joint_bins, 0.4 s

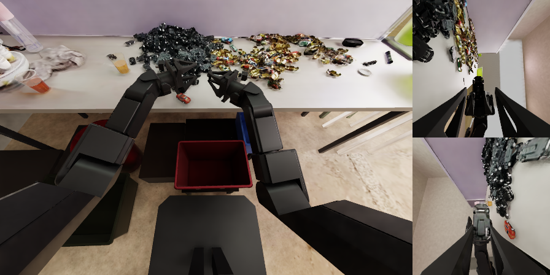R joints -23 -2 10 -88 -93 -22 39, 654 0 104, 64 77 -1, -3 1 -100, 29. L joints 32 -18 -24 79 117 12 -40, 677 66 113, 51 -86 -1, 0 -1 100, 51. Torso joints 124. Base. Camera 217 27 424, 49 -2 -87, 0 -100 2

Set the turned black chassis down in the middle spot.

126 129 129 128 128 128 129 66 128 140 136 128 117 131 124 133 128 128 128 128
